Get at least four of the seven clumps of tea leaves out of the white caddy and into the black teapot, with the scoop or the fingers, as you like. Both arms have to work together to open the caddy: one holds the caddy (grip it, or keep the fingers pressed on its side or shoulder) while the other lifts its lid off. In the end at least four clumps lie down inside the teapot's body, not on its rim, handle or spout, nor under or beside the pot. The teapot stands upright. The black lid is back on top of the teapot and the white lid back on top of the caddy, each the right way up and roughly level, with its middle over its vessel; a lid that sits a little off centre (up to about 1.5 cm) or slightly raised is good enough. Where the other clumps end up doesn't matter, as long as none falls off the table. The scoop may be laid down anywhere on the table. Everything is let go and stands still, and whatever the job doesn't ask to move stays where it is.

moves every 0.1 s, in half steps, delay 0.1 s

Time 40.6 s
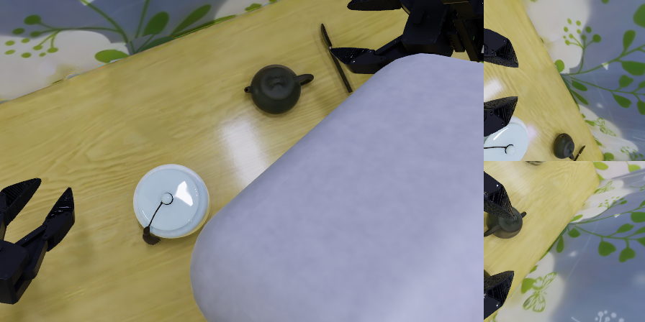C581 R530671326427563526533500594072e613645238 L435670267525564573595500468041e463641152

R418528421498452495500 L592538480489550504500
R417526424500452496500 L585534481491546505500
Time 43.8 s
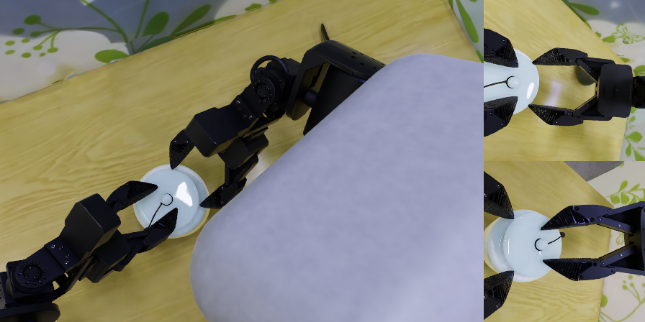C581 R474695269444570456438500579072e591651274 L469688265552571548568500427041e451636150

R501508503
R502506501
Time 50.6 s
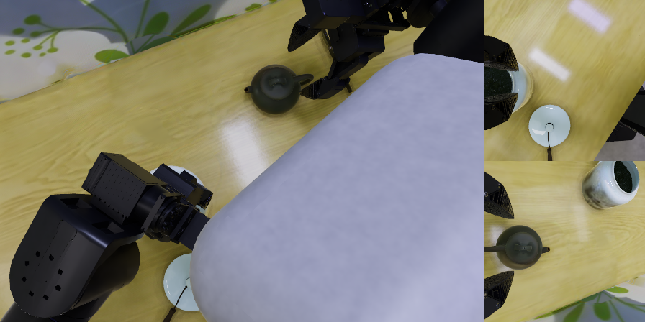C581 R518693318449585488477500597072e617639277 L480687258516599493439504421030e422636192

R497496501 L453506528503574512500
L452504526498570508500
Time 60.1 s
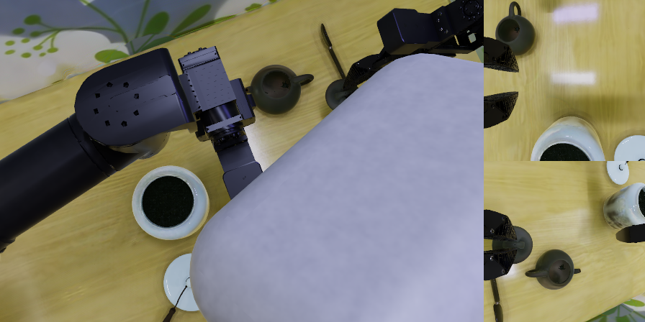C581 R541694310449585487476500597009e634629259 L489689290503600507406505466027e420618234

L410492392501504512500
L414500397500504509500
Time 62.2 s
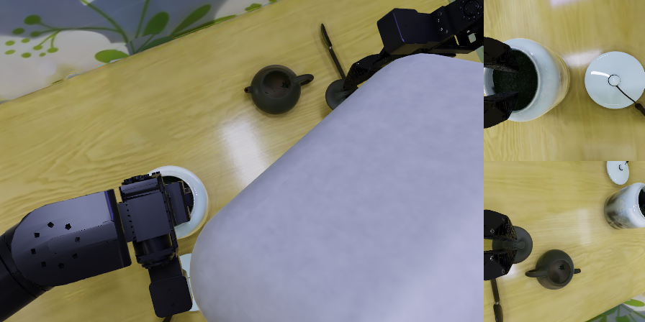C581 R541694310449585487476500597009e634629259 L467700265493599515403497477027e406613206

L502504501
hold
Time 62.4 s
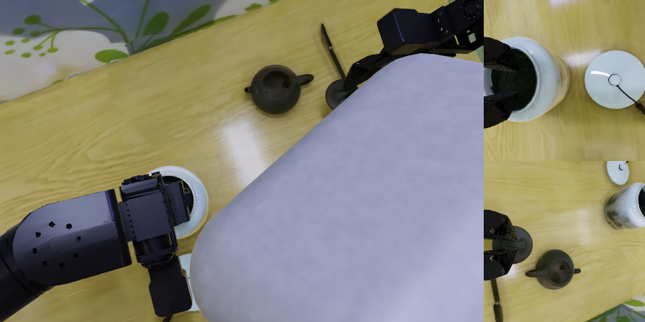C581 R541694310449585487476500597009e634629259 L467700265493599514403497477027e406613206

hold
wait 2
L500500500500500500487
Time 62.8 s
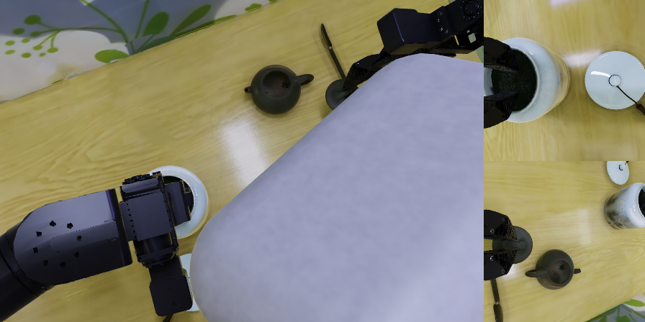C581 R541694310449585487476500597009e634629259 L467700265493599515403497477027e406613206

L500500500500500500487
L500500500500500500491
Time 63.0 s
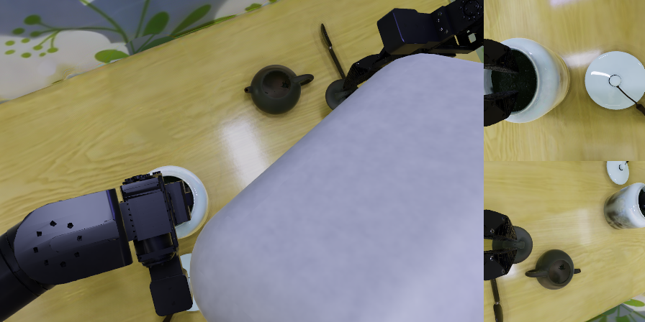C581 R541694310449585487476500597009e634629259 L467700265493599515403497477021e406613206

hold
hold
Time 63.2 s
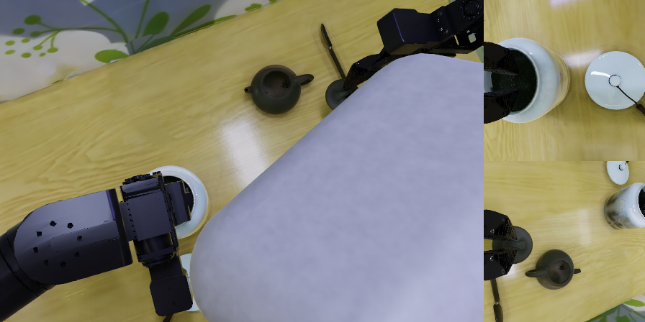C581 R541694310449585487476500597009e634629259 L467700265493599515403497477019e406613206

hold
L501494498500500500506
L501490498
L502476496
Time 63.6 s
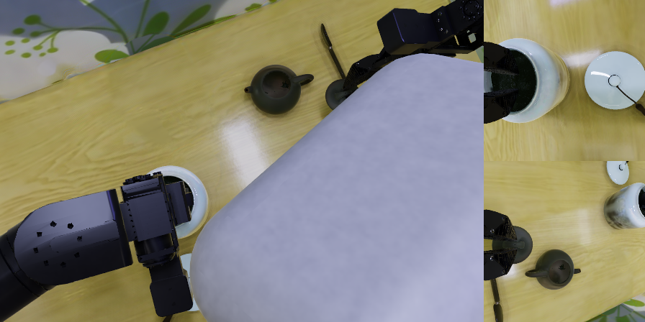C581 R541694310449585487476500597009e634629259 L467700265494599514403497477019e406613206

L499464497
L500448500
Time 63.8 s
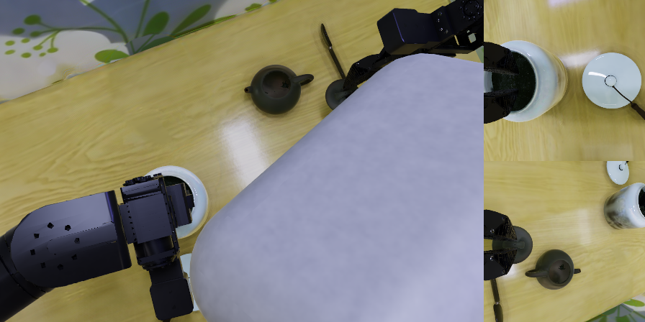C581 R541694310449585487476500597009e634629259 L468698264494599514403497477019e406613206

L501438498
L499458502
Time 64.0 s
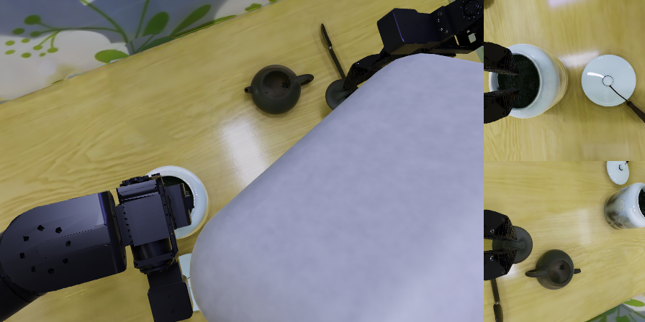C581 R541694310449585487476500597009e634629259 L468692263494599513403497477019e405611205

L497484505
L496496503
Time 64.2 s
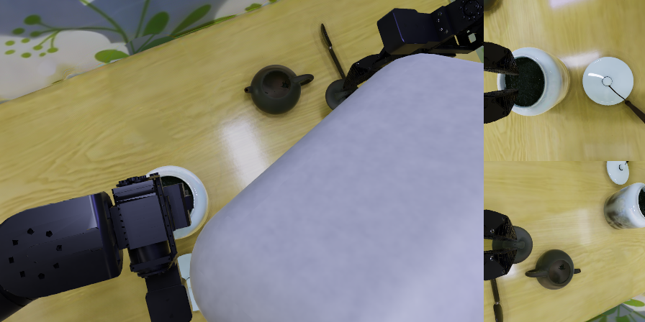C581 R541694310449585487476500597009e634629259 L468689263494599514403497477019e405610205

L496498503
L496498503
L496498503
L498498504
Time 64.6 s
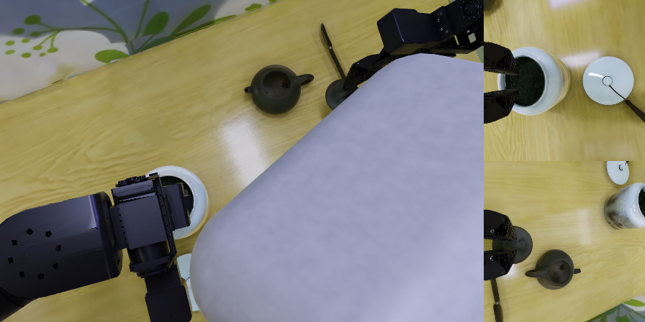C581 R541694310449585487476500597009e634629259 L468689263494599514403497477019e405610205

L499498502
hold
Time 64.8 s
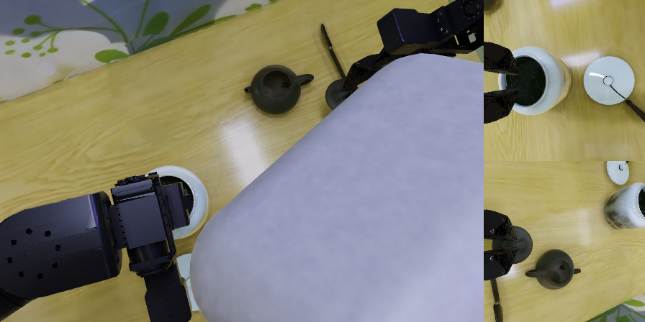C581 R541694310449585487476500597009e634629259 L468689263494599514403497477019e405610205

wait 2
L522496524499498497500
L543492549498496495500
L564490575497496492500
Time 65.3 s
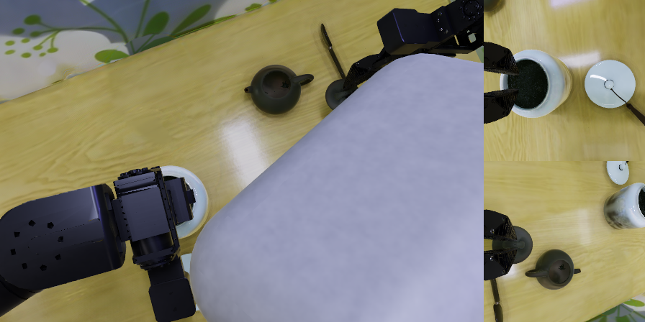C581 R541694310449585487476500597009e634629259 L470689266494599513403498476019e406611209

L572492586497494492500
L576504595498494490500
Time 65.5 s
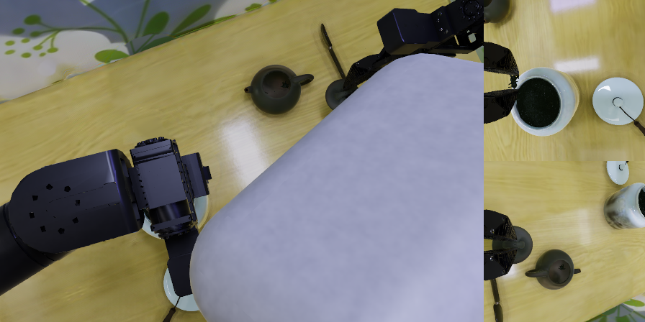C581 R541694310449585487476500597009e634629259 L477688274497599512404500474019e409614218

L577516593496494489500
L582522597496492489500
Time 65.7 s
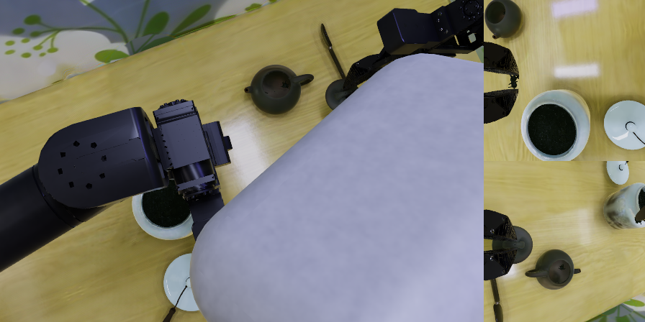C581 R541694310449585487476500597009e634629259 L484689283500599510404503471019e415617228

L588522603496492489500
L590522603494492488500
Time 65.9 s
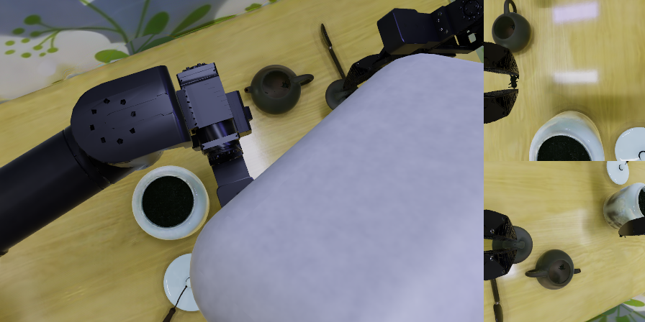C581 R541694310449585487476500597009e634629259 L493691293504600509405506468019e422619237

L587522604494492488500
L574524587498492490500
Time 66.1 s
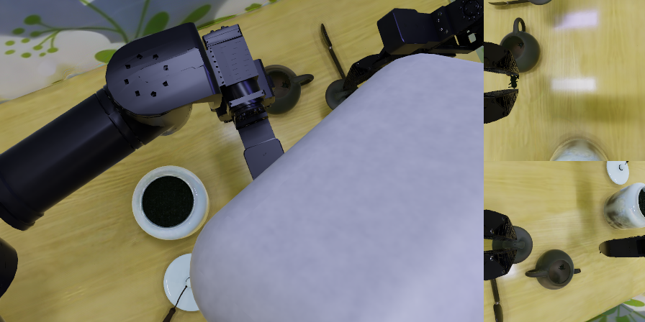C581 R541694310449585487476500597009e634629259 L502693303508599507407510465018e430620245

L560528569499494493500
L537542542
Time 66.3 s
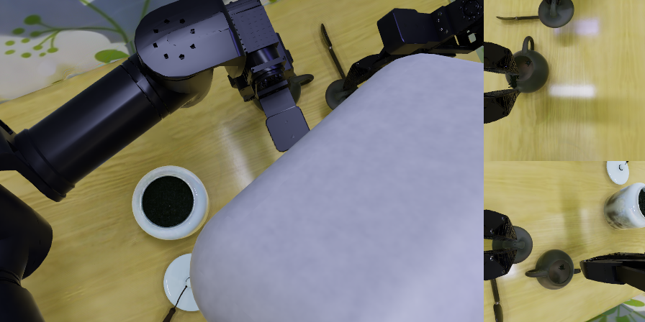C581 R541694310449585487476500597009e634629259 L509696312511599507408513462018e438621251

L524554525499498497500
L511550510
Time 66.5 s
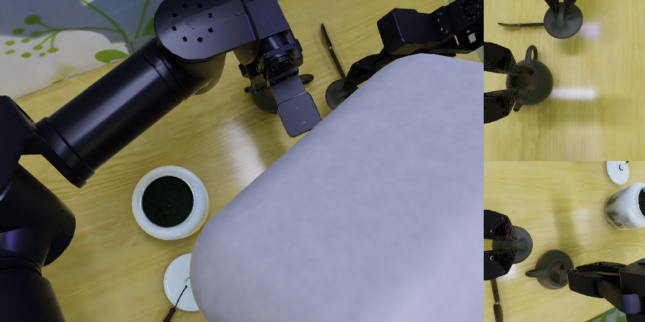C581 R541694310449585487476500597009e634629259 L512700316513599507409514461018e443621254

L506540496
L504520495
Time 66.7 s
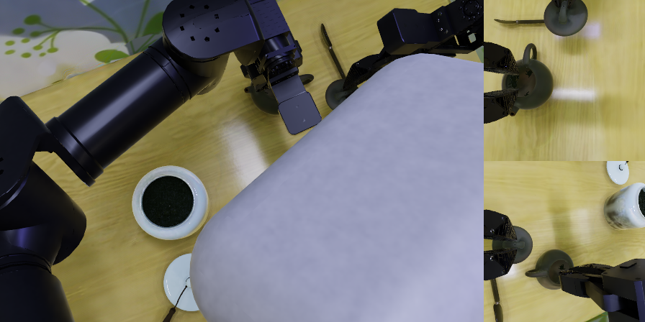C581 R541694310449585487476500597009e634629259 L513704317513599507409514461018e445622254

L504510495
L506504496
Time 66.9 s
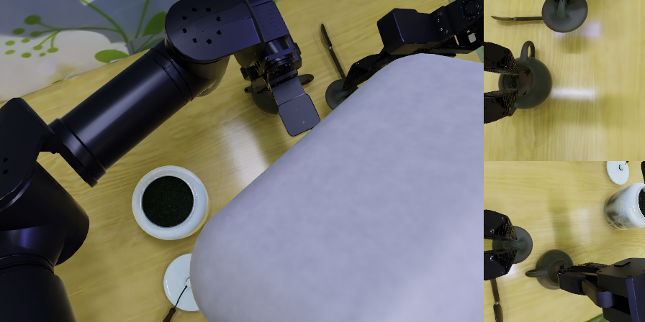C581 R541694310449585487476500597009e634629259 L513706317513599506409514460018e446623254

L506502496
L506504496
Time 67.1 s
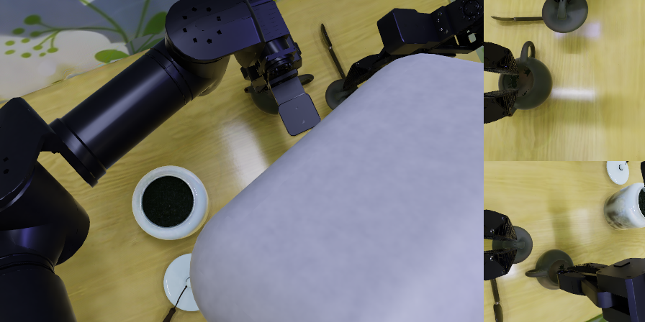C581 R541694310449585487476500597009e634629259 L513706317513599506409514460018e446623254

L504504495
L504502497
hold
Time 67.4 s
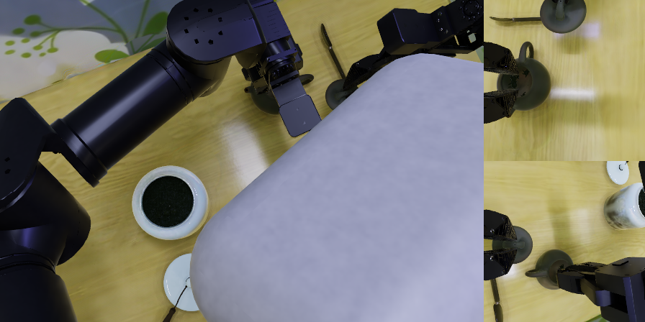C581 R541694310449585487476500597009e634629259 L513706317513599506409514461018e446623254

hold
hold
L500500500500500500514
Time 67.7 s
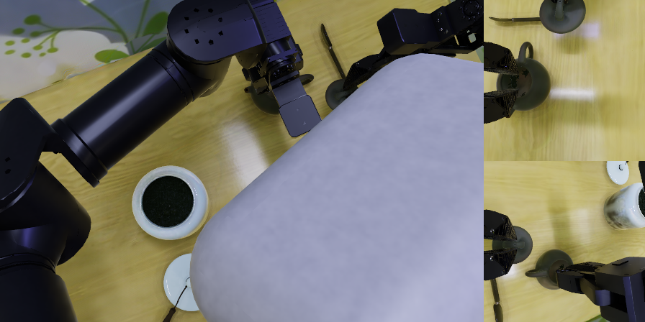C581 R541694310449585487476500597009e634629259 L513706317513599506409514461018e446623254

L500500500500500500506
hold
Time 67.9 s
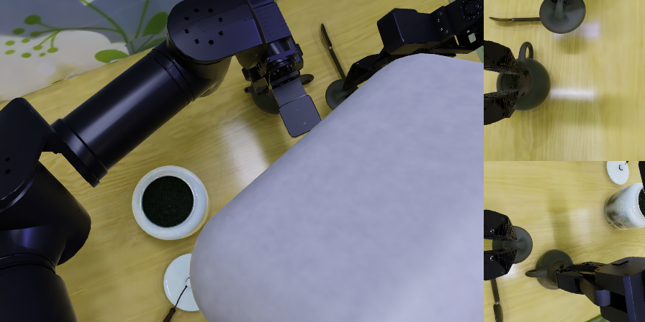C581 R541694310449585487476500597009e634629259 L513706317513599506409514461023e446623254

hold
hold
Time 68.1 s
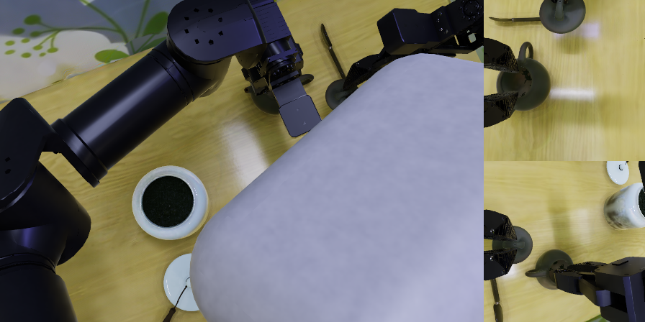C581 R541694310449585487476500597009e634629259 L513706317513599506409514461025e446623254

hold
L498472495498502499500
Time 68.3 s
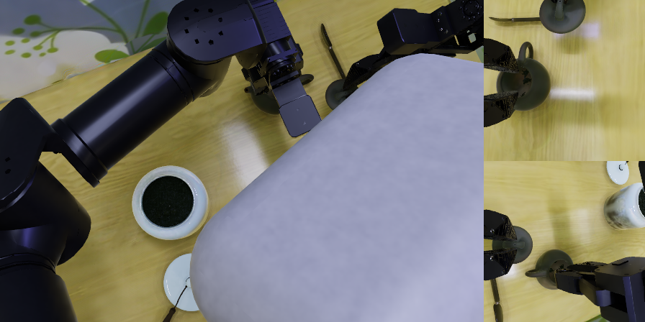C581 R541694310449585487476500597009e634629259 L513706317513599506409514461025e446623254

L497442492
L487436480500510500500
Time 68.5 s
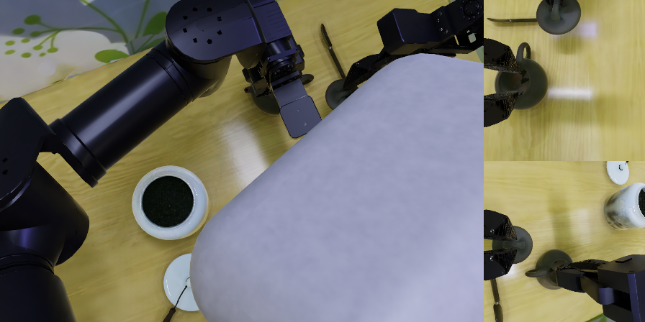C581 R541694310449585487476500597009e634629259 L514703315513599505409514462025e445622254

L480446464500516500500
L468464429496526503500
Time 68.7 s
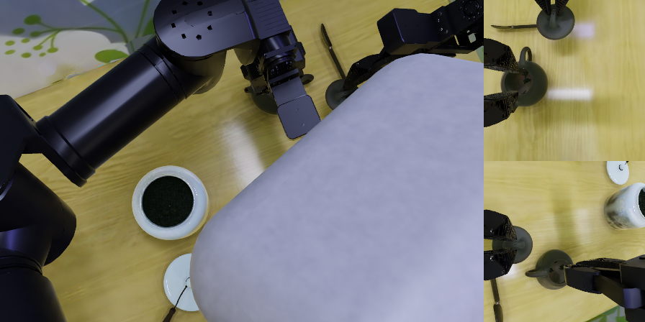C581 R541694310449585487476500597009e634629259 L513697312514599504407514466025e441620254

L460472408495536502500
L454476389494542504500
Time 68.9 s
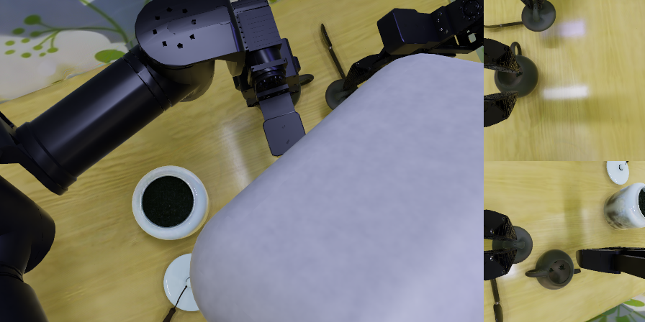C581 R541694310449585487476500597009e634629259 L510694304513599501404513476025e436619251

L447474384494542504500
L452474379494544504500
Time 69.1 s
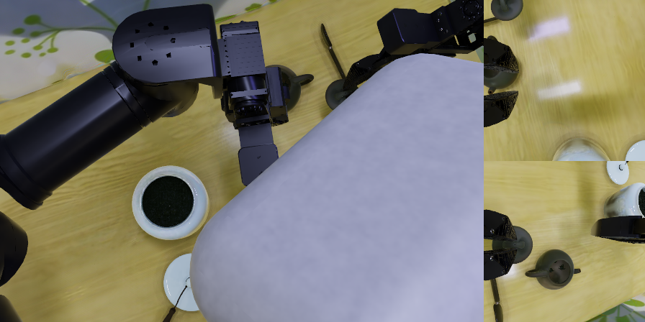C581 R541694310449585487476500597009e634629259 L505691292512599496401512491025e430618247

L449476380495544506500
L452478383495542506500
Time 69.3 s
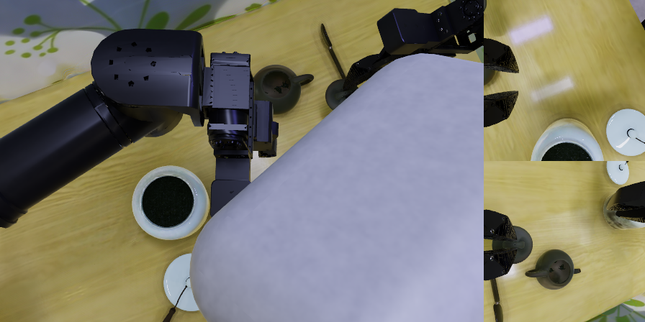C581 R541694310449585487476500597009e634629259 L501689279510599492401510507025e425616243

L454480389495540506500
L455492396495540506500
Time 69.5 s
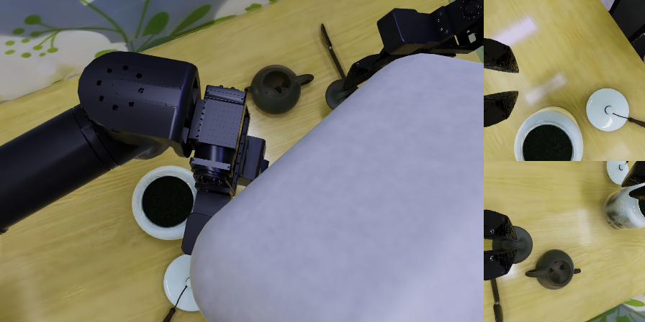C581 R541694310449585487476500597009e634629259 L496687267506599489403509522025e420614240

L454504398494542508500
L451522403493542510500e484480492
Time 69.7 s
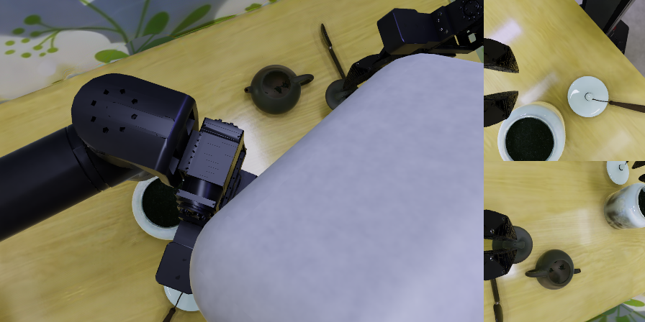C581 R541694310449585487476500597009e634629259 L492686256502599486407507537025e418613237

L451536408492544512500e491484500
L449548418493542514500
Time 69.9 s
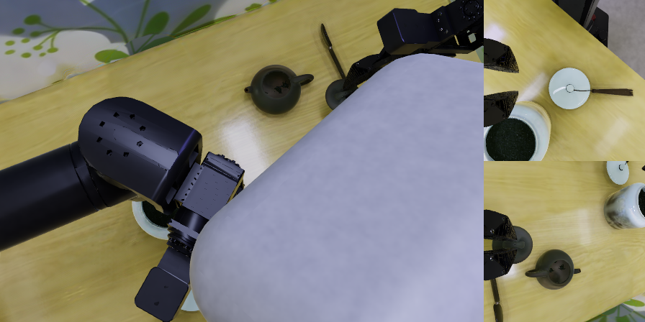C581 R541694310449585487476500597009e634629259 L487689247497599484414505551025e416612236

L453556426493540514500
L469548441494530513500
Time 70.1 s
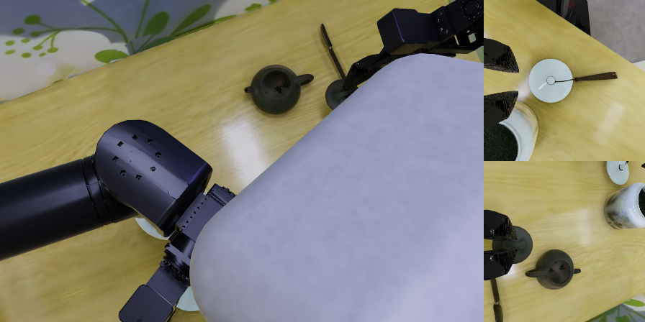C581 R541694310449585487476500597009e634629259 L482695239489598483423502563025e417612236

L477538456496522509500e514502518
L489520477497512505500e507492517
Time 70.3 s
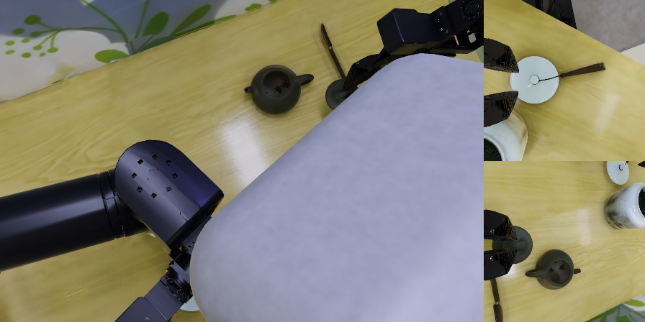C581 R541694310449585487476500597009e634629259 L479699234483597483429500571025e418614236

L491502496
L498498504
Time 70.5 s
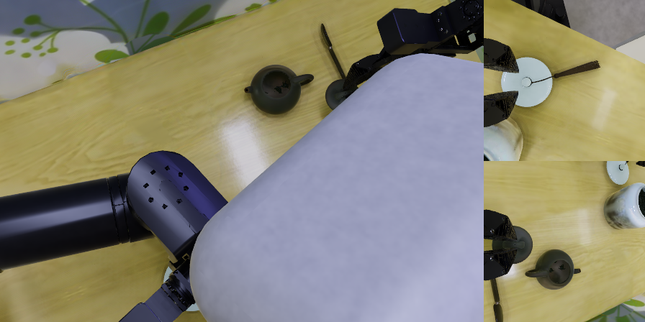C581 R541694310449585487476500597009e634629259 L478701231481597482432500573025e419614238

L498498504
hold
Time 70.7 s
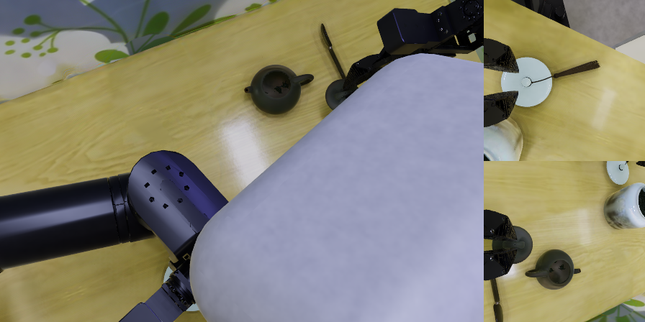C581 R541694310449585487476500597009e634629259 L478701232481597482432500573025e419614238

hold
hold
hold
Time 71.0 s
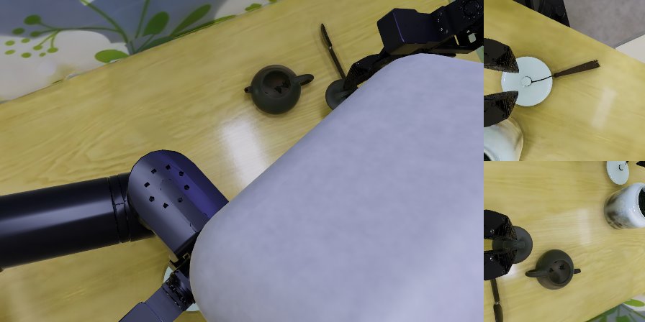C581 R541694310449585487476500597009e634629259 L478701232481597483432500573025e419614238

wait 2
R473498509 L496518498500500500515
R445498518 L494536495501500498515
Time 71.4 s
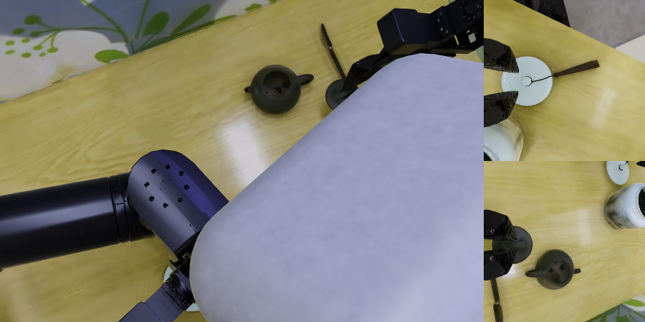C581 R540694310449585487477500597009e633629260 L478701232481597483432499573026e419614238

R407496531 L493546488498500499512
R386498538 L494544486496500498505
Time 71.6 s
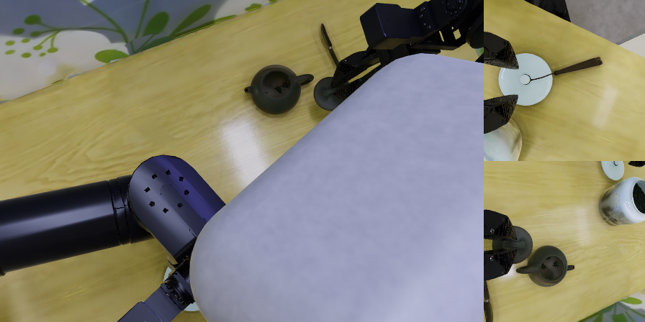C581 R534694312449585487477501597009e629632265 L477705232481597484432499573037e419616236

R393502533 L494540488
R414510525 L494536488
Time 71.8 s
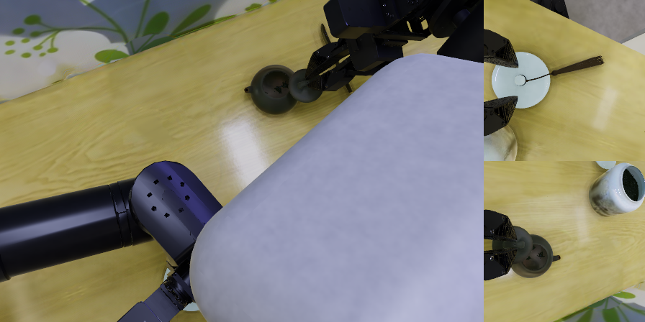C581 R523694315449585487477501597009e621637273 L476710231481597483432500573040e419618235

R453526515 L499520493
R479536507 L501506494
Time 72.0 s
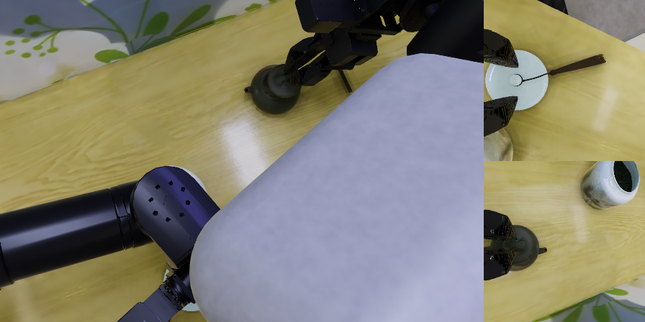C581 R515696317449585487476500597009e615640277 L476713230481597483432500573040e420619234

R496534503
R500524500
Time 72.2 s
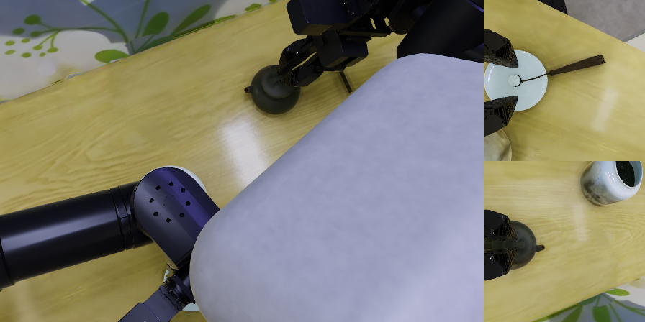C581 R514699318448585487476500597009e613641278 L476713230481597483432500573040e420620234

R502512501
R502506501
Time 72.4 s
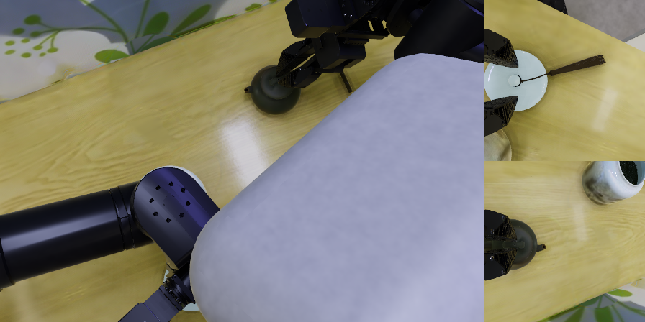C581 R513701318448585487476500597009e613641277 L476713230481597483432500573040e420620234

hold
hold
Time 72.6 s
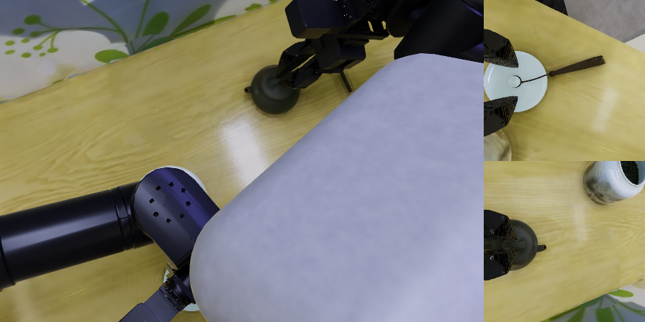C581 R514701318449585487476500597009e613641277 L476713230482597482432500573040e420620233

hold
R500502500500500500522 L500502500500500500460
R500500500500500500522 L499502502500500500460
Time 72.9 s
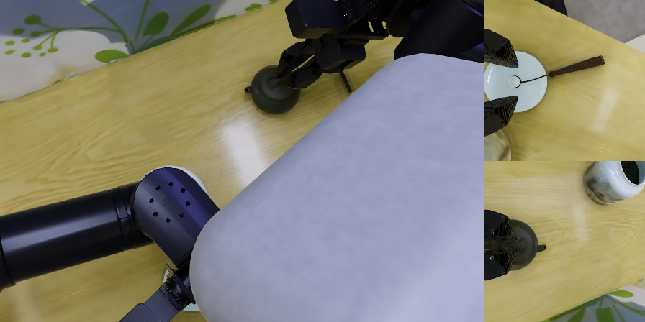C581 R514702318449585487476500597009e613641277 L476713230482597482432501573035e420620233

R500500500500500500518 L499500502500500500471
R500500500500500500507 L500500500502500501486
